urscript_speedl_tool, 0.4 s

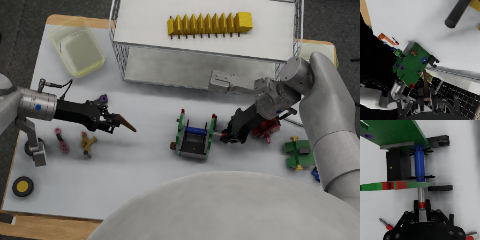R 111 990 294, -54 81 -22, 15 35 92, 12. L -147 910 306, 87 49 -3, -30 58 75, 11. Camera 1021, 0 95 32, 100 0 0

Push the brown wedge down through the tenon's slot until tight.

speedl(in_tool([0.000, 0.000, 0.000, 0.00, 0.00, 0.00]), a=5) # right
rq_move(255) # right
speedl(in_tool([-0.013, -0.020, 0.027, -0.07, 0.36, 0.60]), a=5) # left
rq_move(255) # left
